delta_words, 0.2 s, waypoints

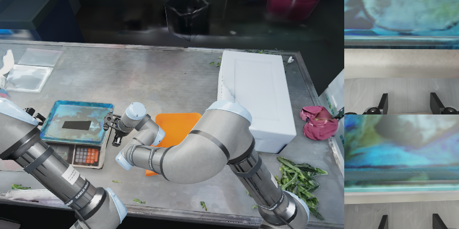R -317 939 500, -51 86 6, 11 0 99, 58. L -684 940 535, 51 86 -6, -11 -1 -99, 58. Camera 956, -2 83 56, 100 3 0

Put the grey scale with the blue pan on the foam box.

R left 1 down 2 near 1 tipaway 0 open 1 L right 1 down 2 away 1 tipaway 0 open 1
